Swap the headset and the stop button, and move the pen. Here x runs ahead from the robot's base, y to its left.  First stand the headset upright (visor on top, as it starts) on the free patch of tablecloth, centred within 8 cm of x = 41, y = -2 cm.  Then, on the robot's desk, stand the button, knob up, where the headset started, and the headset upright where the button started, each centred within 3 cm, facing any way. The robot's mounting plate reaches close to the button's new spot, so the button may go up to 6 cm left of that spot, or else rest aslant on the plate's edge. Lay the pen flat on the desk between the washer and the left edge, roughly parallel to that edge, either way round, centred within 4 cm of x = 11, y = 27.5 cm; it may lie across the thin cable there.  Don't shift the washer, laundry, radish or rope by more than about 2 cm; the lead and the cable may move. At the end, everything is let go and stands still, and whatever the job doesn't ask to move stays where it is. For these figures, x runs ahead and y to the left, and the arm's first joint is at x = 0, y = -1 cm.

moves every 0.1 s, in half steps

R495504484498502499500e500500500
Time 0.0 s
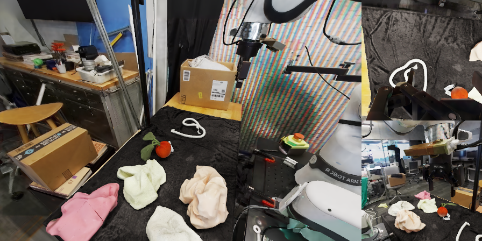C533 R560555403498600501471501404087e649460324

R485514439491504496500e500500497
R473530373478510489500e499500494
R470544296468518479500e499500492
R481552234462522467500e501502488
R493538295473518473500e503502490
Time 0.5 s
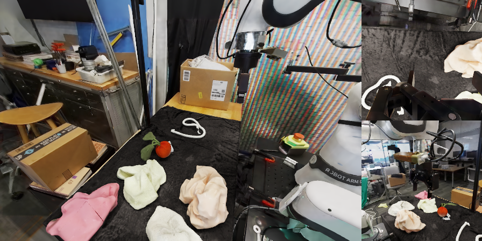C533 R556561379506599488466491406087e648459323

R520538276475520467500e508504486
R554536253473526455500e515506484
R591538216474530441500e520508480
R578524291486522455500e520508483
R600518305493520452500e526510482
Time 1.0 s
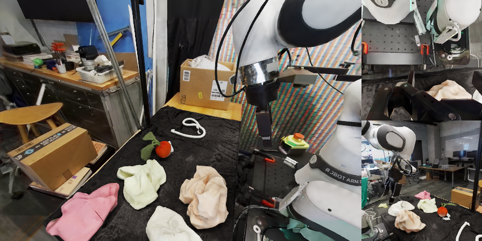C533 R565570330534589470451489414087e648460321

R618510321495520449500e532510481
R634504323499520444500e532512481
R627502353504516451500e532512484
R597498400506512465500e530510487
R558496446505510479500e526508489
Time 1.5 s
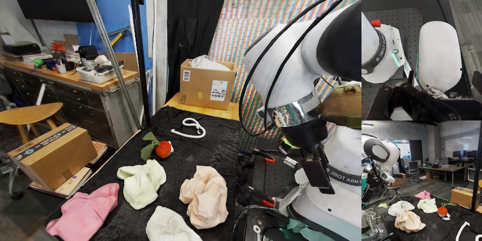C533 R586572303557575466444505417087e650460320

R528492476502510491500
R512490487501508496500
R507490490500508497500
R506490492500506497500
R506490492498506499500
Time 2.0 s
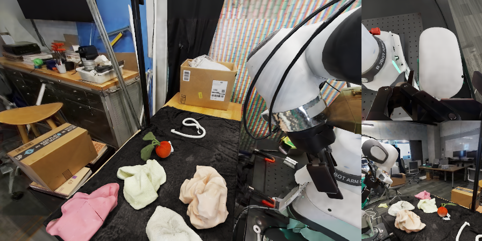C533 R588572301558574466443508419087e651461319

R505490494
R502494497
R503496500
hold
hold
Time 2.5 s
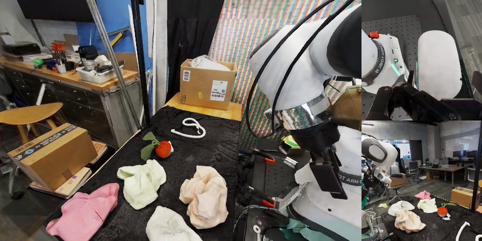C533 R588571301557574464441507420087e653461318

hold
hold
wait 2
R508518489500496500500
R518536479500492500500
R527550473500492500500
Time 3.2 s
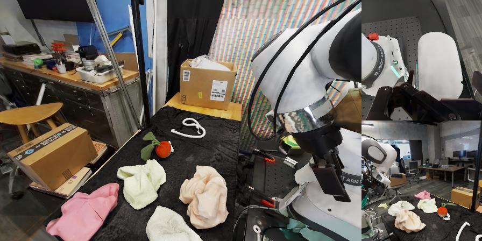C533 R590572299558573464441508420087e653462318

R529558474502492501500
R519548482500492503500
R516544485499494504500
R512538487499494504500
R512536487499494504500
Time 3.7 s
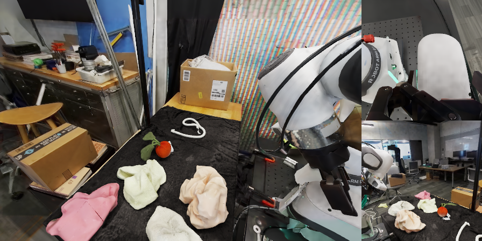C533 R595579296559573466442509419087e653462317

R508530489499494504500
R506528489499494504500
R504526491499494504500
R506526489499494504500
R507528490499494504500
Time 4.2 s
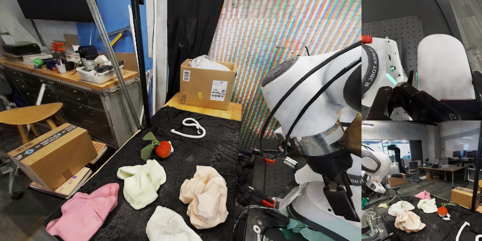C533 R597581295560573466442509419087e654462318

R508528489499494504500
R504526491499496504500e494498498
R504522495499494504500e494498498
R501520498499494504500
R497516500499496504500
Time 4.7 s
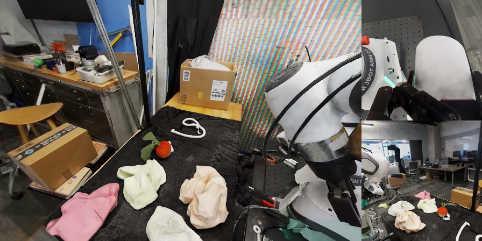C533 R598583293560573467443509419087e654462317

R496514502498496506500
R495512504499496504500
R496510502
R497508500
R499504502
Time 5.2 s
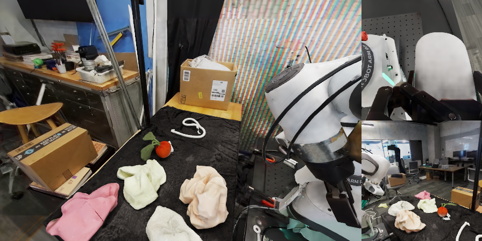C533 R598585294558574467444508418087e654462317

hold
hold
hold
hold
hold
hold
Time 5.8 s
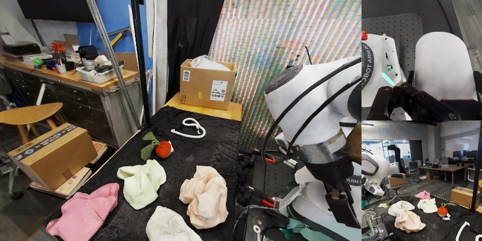C533 R598585294559574467444508418087e653462317

R500498500500500500460
R500498500500500500460
R500498500500500500460
R500498500500500500460
R500498500500500500460
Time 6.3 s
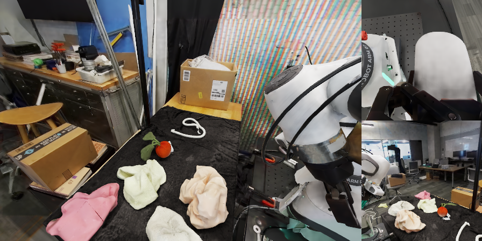C533 R598585294559574467444508418086e653462317

hold
hold
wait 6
R482482511
R465466521
R442454534
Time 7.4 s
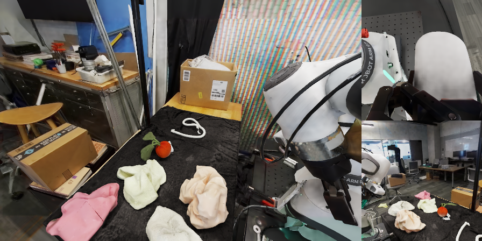C533 R596584295558575468444507417086e652461318

R427448545
R431448543496502495490
R427432558496502492490
R423414570496500492490
R428414581496498492490
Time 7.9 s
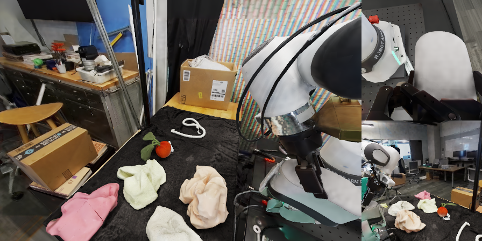C533 R585577304557576468443508418086e646460319

R436422582495500494490
R446432582495498494490
R465450561495498494490
R470456565495498494490
R470460570496498495490
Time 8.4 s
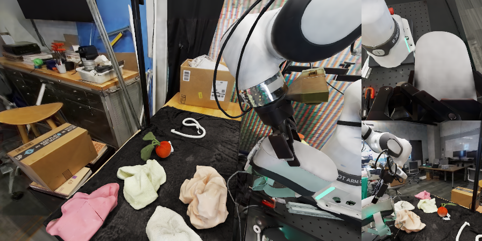C533 R575568319557576467443508418086e638458322

R468458583496498495490
R474462568496498495490
R472468571496498495490
R470474575496498495490
R467476585496496495490
